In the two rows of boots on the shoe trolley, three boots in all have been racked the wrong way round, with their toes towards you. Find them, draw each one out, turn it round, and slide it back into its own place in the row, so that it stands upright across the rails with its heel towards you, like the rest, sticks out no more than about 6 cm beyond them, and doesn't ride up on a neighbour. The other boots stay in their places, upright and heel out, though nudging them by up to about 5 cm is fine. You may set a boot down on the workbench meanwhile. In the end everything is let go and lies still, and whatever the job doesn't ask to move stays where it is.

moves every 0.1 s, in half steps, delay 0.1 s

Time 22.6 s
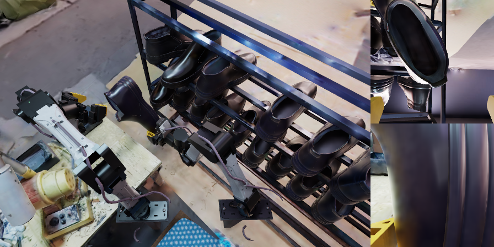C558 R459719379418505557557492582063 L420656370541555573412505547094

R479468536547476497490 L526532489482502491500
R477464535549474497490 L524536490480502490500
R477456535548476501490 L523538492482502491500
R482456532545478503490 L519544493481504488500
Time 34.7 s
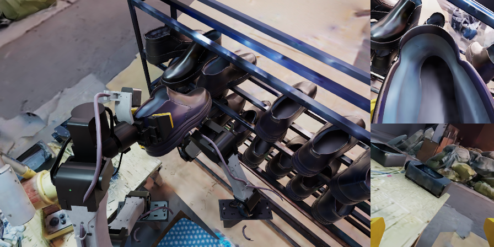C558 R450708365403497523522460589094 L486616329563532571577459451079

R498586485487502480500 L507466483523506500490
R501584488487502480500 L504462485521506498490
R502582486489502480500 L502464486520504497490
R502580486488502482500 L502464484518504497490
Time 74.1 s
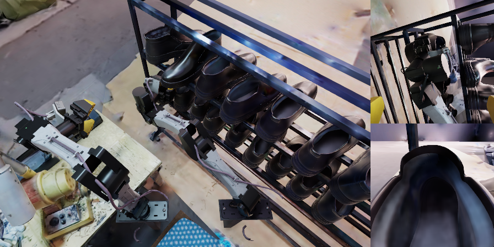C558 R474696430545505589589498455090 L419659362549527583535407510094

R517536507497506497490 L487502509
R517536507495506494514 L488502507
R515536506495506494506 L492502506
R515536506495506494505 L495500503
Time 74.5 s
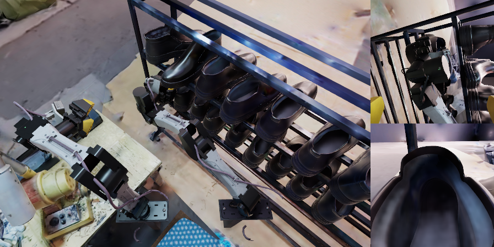C558 R474696430546504589589500454094 L417659363549527583535407510094

R515536506493504494500 L497498503
R515534506493504494500
R515534506493504494500
R501526488493504494500
R490516468495504494500
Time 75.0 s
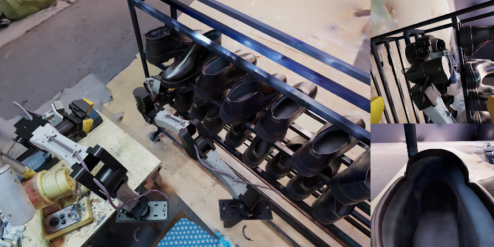C558 R474696430546505589589499454094 L417659363549527583535407509094

R478508448495504494500
R475496435497506495500
R472476430501506498500
R481462443504506499500
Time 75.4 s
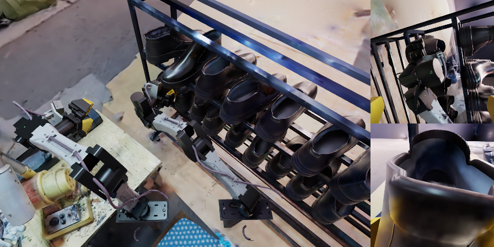C558 R470702424545506589589494455094 L417659363549527583536407509094

R491456452506506502500
R498462458502508499500
R500468463499508498500
R496472463501506498500
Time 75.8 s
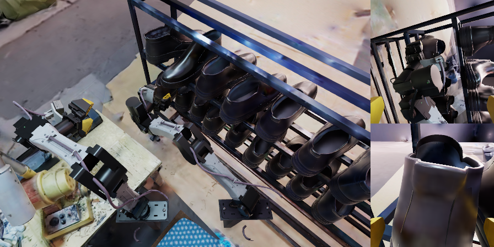C558 R468700419546504588589495454094 L417659363549527583536407509094

R494470463
R495470465
R497470468
R499468468
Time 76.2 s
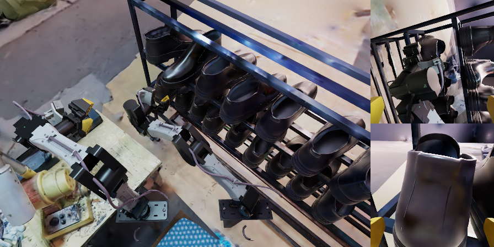C558 R466700416546504589589495454094 L417659363549527583536407509094

R500468471
R501468475
R502470480
R505472483
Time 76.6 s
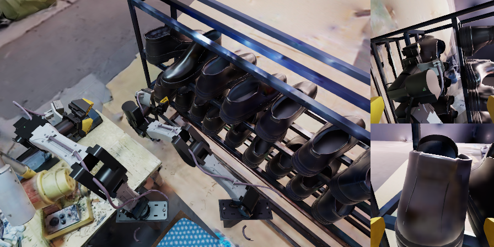C558 R465700414547504588588495454094 L417659363549527583536407509094

R504472485
R504472485
R504472485
R504472485
R504472485
R504472485
R502476486
R501484490
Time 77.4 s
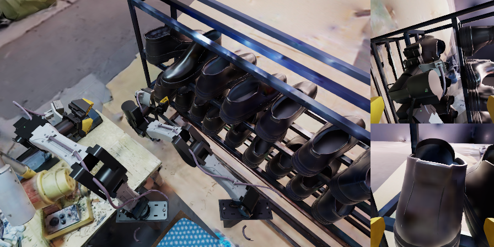C558 R466696413548503588588496453094 L417659363549527583536407509094

R502496494
R501504498
R501506498
R500504500
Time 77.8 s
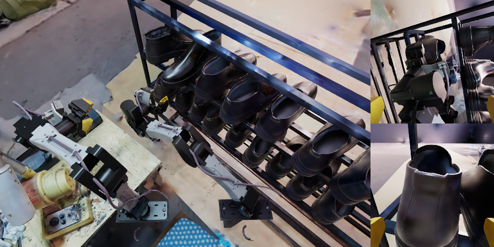C558 R466696412548503588588497452094 L417659363549527583536407509094

R500504500
hold
hold
R500504500
R500504500
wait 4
R499498498498494499500 L508498502499500502500
R499494496497488497500 L513494506497498503500
R496484491494478498500 L527488508491496504500
R491470489494470500500 L546484507485494502500
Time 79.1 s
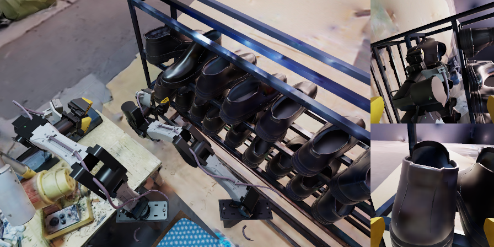C558 R467697411546504589589493454094 L416658365548528583540409508094

R485462485493462502500 L560482509482490499500
R486462483493456502500 L561486511478484496500
R488470478491452502500 L564492516476478491500
R489476474490448499500 L562498518474474488500
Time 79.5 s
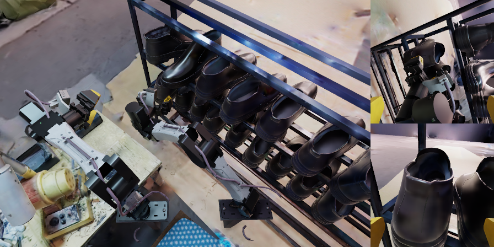C558 R469691406531508595595491470094 L425652369544532584547412509094

R492478469490446499500 L562502522477470487500
R496478463490444497500 L562506524479466486500
R501482459492442498500 L563508526484460485500
R507484454492440498500 L559510527488456484500
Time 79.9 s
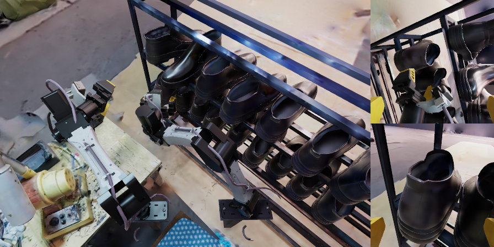C558 R472687398507513599599491494094 L439648375538534586546412514094

R496492470495454496500 L529516517487460486500
R504496470494456498500 L522520517490458485500
R518502466494454498500 L529520523496456486500
R534504456494452498500 L548518522502456484500
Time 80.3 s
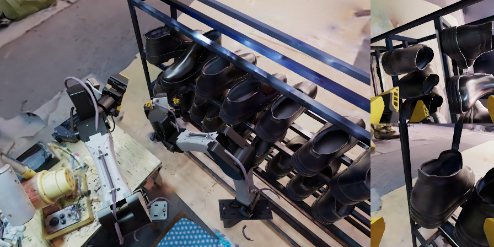C558 R475686391488517598599492513094 L448647380531532589540410519094

R533494451497452503500 L543514518505452483500
R529498448497454503500 L531518515507448483500
R529508444495454503500 L525520513507446483500
R529514444497458503500 L521522508509446484500
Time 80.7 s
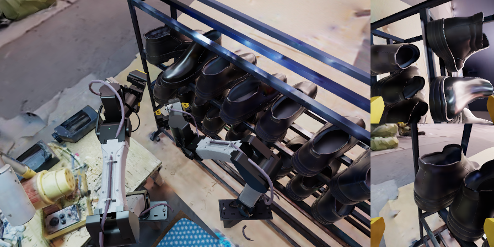C558 R485686380467520592594496534094 L464646385522523595530406516094

R529514442496460505500 L518520503511446482500
R528520439496462505500 L516518494513446483500
R530522440496462505500 L517520490513448483500
R532526440496466507500 L517522484513448483500
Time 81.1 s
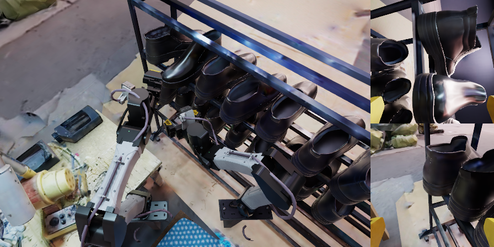C558 R494688370453520586588501548094 L476646386510512599519402510094

R529526444498468508500 L513528483511448484500
R514520460498474506500 L494534486503456488500
R511522468496478505500 L488534484503458490500
R513522470496482505500 L491526481505462491500
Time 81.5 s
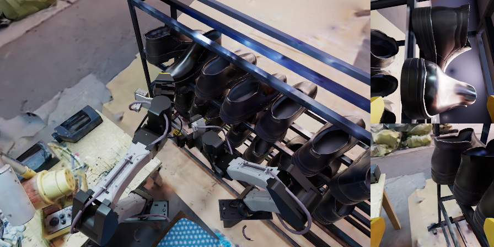C558 R499690362443519580582504557094 L482646384496504600510401505094

R517522471496484505500 L502526478504466493500
R513518477496486505500 L497530480501470496500
R509516482497486503500 L491528481499472498500
R506514485497488503500 L488528482499474498500
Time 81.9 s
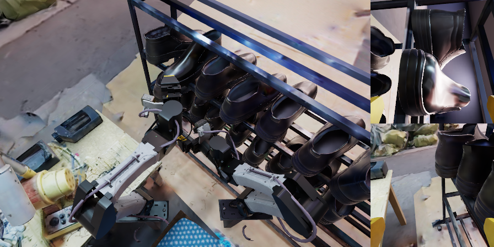C558 R503693358440518578579507560094 L486646383489501599505400501094

R504512487497490503500 L490524483501478498500
R504512487497490503500 L492524483501480498500
R506512487499490504500 L492526483498480499500
R508514488499492502500 L494528484498482499500
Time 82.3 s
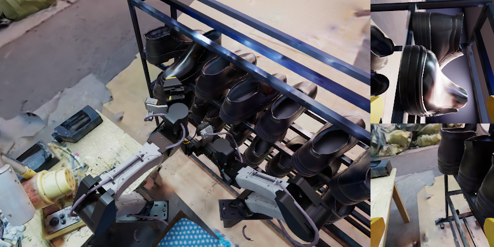C558 R505694356437517576578509563094 L488647381483499599502400499094

R503512490498492501500 L489524487498484499500
R499508496498494501500 L485524487498486501500
R496508499498494499500 L484524491497488503500
R498510501 L486524492495490503500
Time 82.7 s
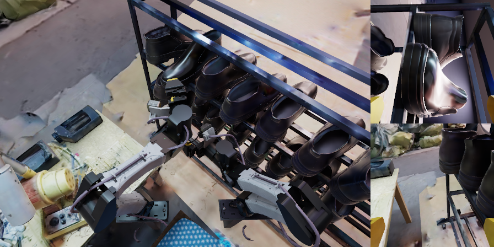C558 R506694354436517575577509564094 L489647380480498598500400498094

R498510501 L486524492494490505500
R498510501 L488522492494490505500
R498510501 L488522492494492505500
R498510501 L488522492494492505500
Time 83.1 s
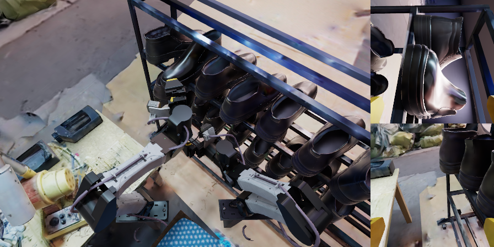C558 R506694354436517575576509564094 L488647380480498598500400498094

R498510501 L488522492494492505500
R498510501 L488522492494492505500
R498510501 L488522492494492505500
R498510501 L488522492494492505500
R496510499 L490518493497492503500
R496508499 L491510495498494501500
